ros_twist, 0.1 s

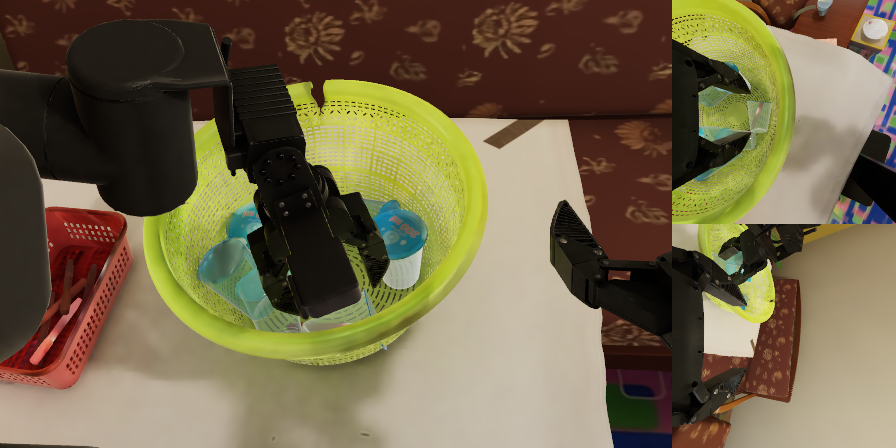R 370 -334 285, 93 25 -28, 26 -96 1, 108. L 381 -83 110, 4 -9 -99, -39 92 -10, 74. Camera 3 -193 698, 61 16 -77, 10 -99 -12

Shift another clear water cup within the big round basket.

right_twist: {linear: {x: 0.000, y: 0.000, z: 0.000}, angular: {x: 0.00, y: 0.00, z: 0.00}}
right_gripper: {position: 0.108}
left_twist: {linear: {x: -0.002, y: -0.007, z: -0.017}, angular: {x: 0.00, y: 0.00, z: 0.00}}
left_gripper: {position: 0.079}
